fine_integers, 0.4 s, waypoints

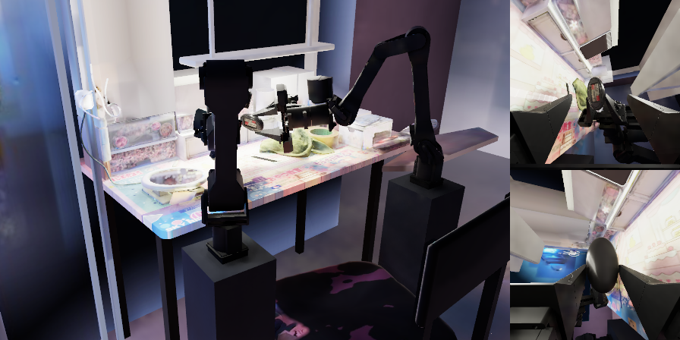R 321 23 142, 56 82 -13, 4 -19 -98, 44. L 296 106 164, 72 -68 -16, -5 -28 96, 85. Camera -685 696 508, 77 -51 -39, -55 -83 0
32089,2334,14211,-16919,3939,-5549,4421,29615,10554,16428,17168,5082,7719,8545

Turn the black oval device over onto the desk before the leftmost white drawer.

35683,5036,12519,-20609,822,-8323,3289,30179,18096,20229,20721,4098,11390,8582
